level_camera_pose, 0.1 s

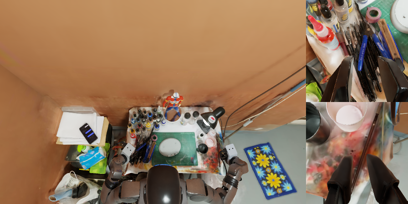R 419 1027 142, -19 83 53, 96 4 28, 18. L -117 982 156, 44 71 54, 77 0 -63, 29. Camera 1110, 0 90 43, 100 1 0
R605757285481583553596504528018 L471745289544571554577500437029

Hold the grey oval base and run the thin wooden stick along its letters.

R613762286487588546597502523017 L485752291549577541564500424028
